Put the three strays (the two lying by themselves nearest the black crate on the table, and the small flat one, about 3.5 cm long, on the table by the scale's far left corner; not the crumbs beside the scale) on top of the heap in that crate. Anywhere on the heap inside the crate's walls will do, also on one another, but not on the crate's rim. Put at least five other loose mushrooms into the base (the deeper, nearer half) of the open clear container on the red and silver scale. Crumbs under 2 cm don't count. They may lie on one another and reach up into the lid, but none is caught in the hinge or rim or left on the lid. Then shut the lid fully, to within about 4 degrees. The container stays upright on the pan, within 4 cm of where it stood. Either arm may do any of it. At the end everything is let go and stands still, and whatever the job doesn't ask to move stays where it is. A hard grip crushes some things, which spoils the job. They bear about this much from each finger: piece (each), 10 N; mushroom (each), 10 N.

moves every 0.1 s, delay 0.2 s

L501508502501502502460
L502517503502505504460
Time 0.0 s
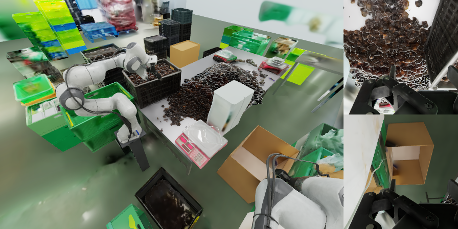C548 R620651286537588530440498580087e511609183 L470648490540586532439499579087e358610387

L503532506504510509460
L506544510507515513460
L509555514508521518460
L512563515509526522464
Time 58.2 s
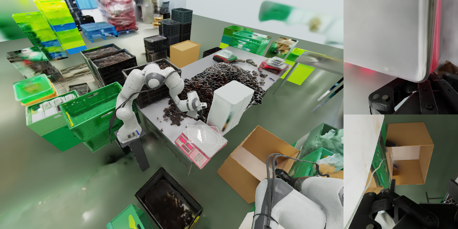C548 R620651286537588530440498580087e511609183 L572742438540586469449549570000e467608435

L472511469495504505500
L472511469495504505500
L472511469495504505500
L472511469495504505500
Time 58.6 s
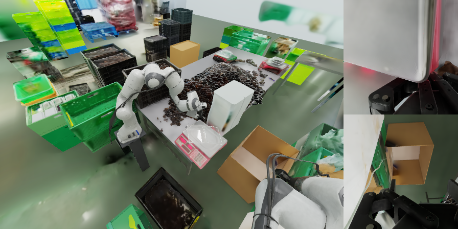C548 R620651286537588530440498580087e511609183 L572742438540586469449549570000e467608435

L470511468495504505500
L469511467495504505500
L467511465495504505500
L465511464495504505500
L466512464495504505500
L467512465495504505500
L468513465495504505500
L469513466495504505500
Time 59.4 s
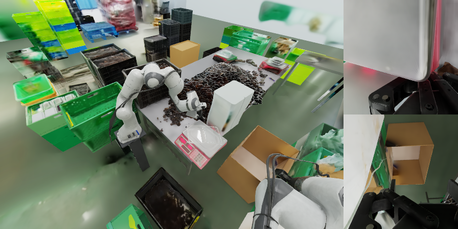C548 R620651286537588530440498580087e511609183 L571741438540586469449549570000e466607435

L469514466495504505500
L470514466495504505500
L470515466495504505500
L471516467495504505500
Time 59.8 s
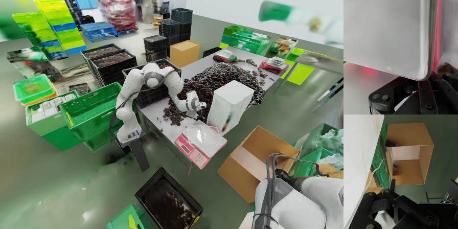C548 R620651286537588530440498580087e511609183 L570741438540586469449549571000e466607434

L471516467495504505500
L470516466495504505500
L469516465495504505500
L469516465495504505500
L469517465495504505500
L469517465495504505500
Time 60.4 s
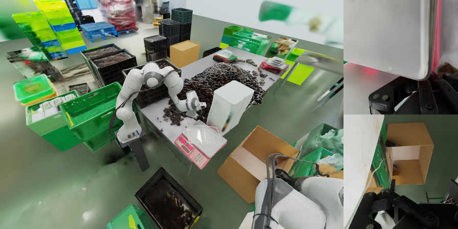C548 R620651286537588530440498580087e511609183 L570740438540586469449549571000e465606434

L469517466495504506500
L469517466495504506500
L469517466495504506500
L469517466495504506500
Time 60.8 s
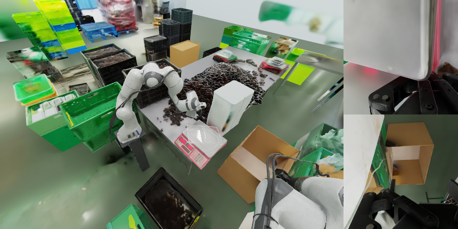C548 R620651286537588530440498580087e511609183 L570740438541586469449549571000e465606434

L469517466495504506500
L469517465495504506500
L468517464495504506500
L468517464495504506500
L468518464495504506500
L468518465495504506500
L468518465495504506500
L468518465495504506500
L468518465495504506500
L468518465495504506500
L468518465495504506500
L476514474495504506500
L485509483495504506500
L493505492495504506500
L501500501494503506500
L500493507495502506500
L500486513497501505500
L504477524499500506500
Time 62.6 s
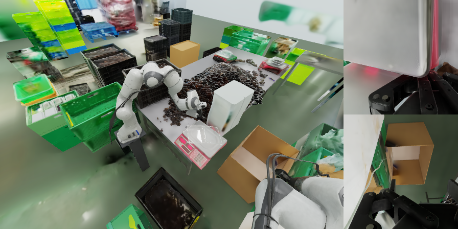C548 R620651286537588530440498580087e511609183 L569739438537587466450549571000e465606435

L508469532500500507500
L514474532501500507500
L518483527501500505500
L519493518500500504500
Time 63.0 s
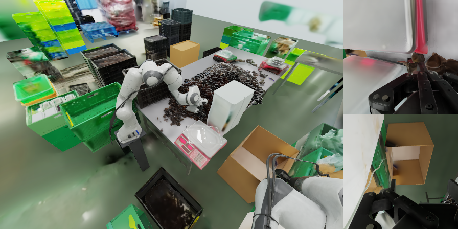C548 R620651286537588530440498580087e511609183 L569734446531589466448546572000e463604436

L519501511500500504500
L519505508500500503500
L519508508
L519509508500501503500
